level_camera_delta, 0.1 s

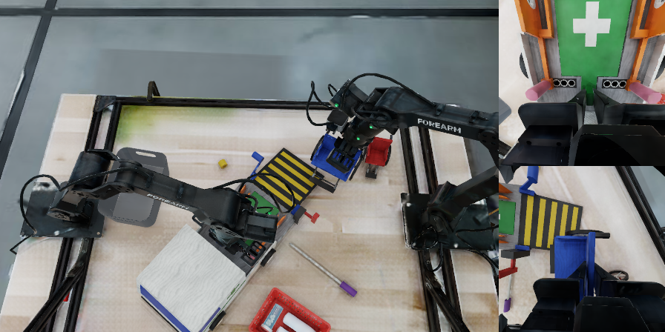R 225 892 465, -23 97 11, 53 3 85, 7. L -56 950 238, 0 100 0, 78 0 -63, 9. Camera 1013, -1 91 42, 100 1 0

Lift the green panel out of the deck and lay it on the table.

R517504460502496499493 L500500500500500500491
